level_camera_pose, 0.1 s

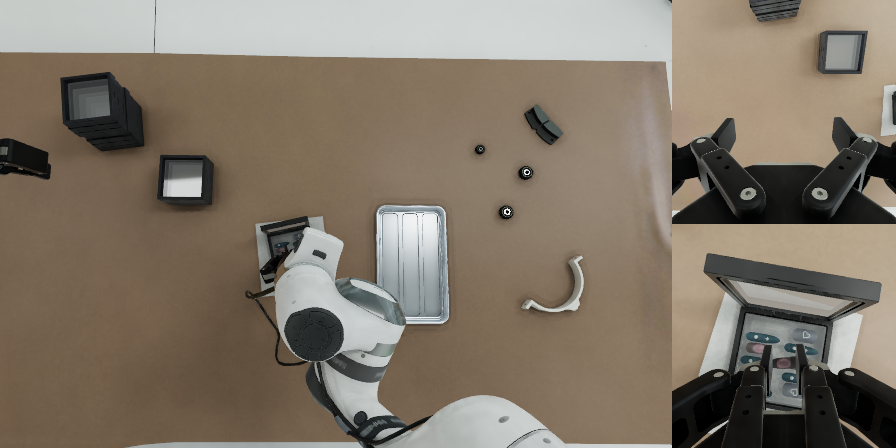R -60 841 78, -15 91 39, 92 -1 39, 21. L -414 571 155, 1 100 3, 100 -1 0, 88. Camera 886, 3 99 15, 100 -3 0
R485710270485591539592499539021 L396643289501600503600499500088

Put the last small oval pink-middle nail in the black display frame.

R481708273486588545596500528000
